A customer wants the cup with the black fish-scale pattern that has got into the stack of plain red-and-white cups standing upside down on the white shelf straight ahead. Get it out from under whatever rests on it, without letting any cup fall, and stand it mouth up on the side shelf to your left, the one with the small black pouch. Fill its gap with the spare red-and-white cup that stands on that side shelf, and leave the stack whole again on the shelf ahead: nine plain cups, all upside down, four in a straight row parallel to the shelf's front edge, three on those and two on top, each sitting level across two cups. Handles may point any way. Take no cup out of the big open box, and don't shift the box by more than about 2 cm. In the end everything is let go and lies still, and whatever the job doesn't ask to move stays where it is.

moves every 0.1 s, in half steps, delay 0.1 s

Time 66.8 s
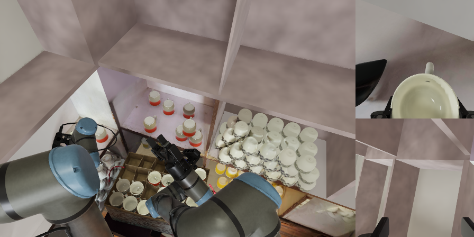C552 R480659357440435548450576541088 L373738372444583496493500600067

L558450494504512489490
L580434492508516486490
L592428489507520484490
L600422490507522482490
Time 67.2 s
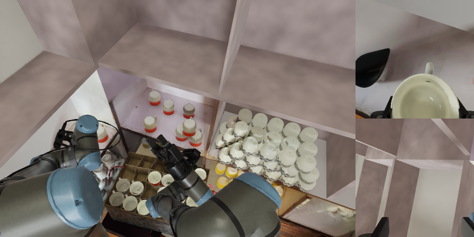C552 R480659357440435548450576541088 L384729371450586503502497600067

L600424490509524482490
L598424490509524480490
L598422492509524480490
L598420492508524478490
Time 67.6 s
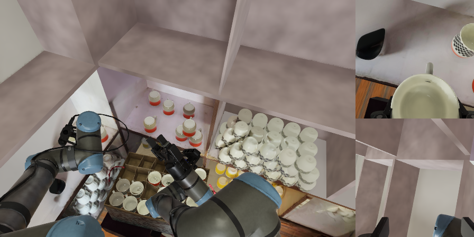C552 R480659357440435548450576541088 L402715369462591514516491598067

L599418494510526478490
L596418493510528478490
L597418495510528478490
L597418495510530476490
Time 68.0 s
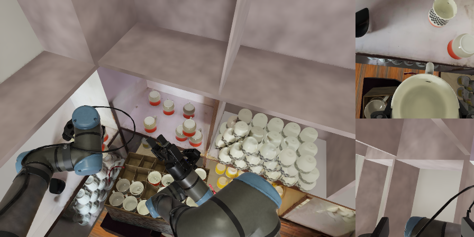C552 R480659357440435548450576541088 L420700368479594525530482594067

L597416495512530475490
L595414495511532474490
L594414493511532474490
L591414496511532474490
